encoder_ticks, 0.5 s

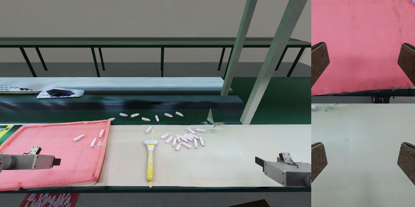R joints 61 -106 -67 -135 31 54 -9, 444 -448 98, 80 -2 -60, -3 -100 0, 78. L joints 94 113 -86 -136 7 93 -13, 441 439 88, 57 0 -82, 1 -100 1, 78. Torso joints 85. Base. Camera 78 1 615, 83 0 -55, 1 -100 0
2738,844,1288,517,2400,2665,1940,78,3114,3328,1072,503,2132,3110,1905,78,85,0,0,2048

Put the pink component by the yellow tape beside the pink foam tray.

2738,844,1288,517,2400,2665,1940,78,3114,3328,1072,503,2132,3110,1905,78,85,24,1,2048
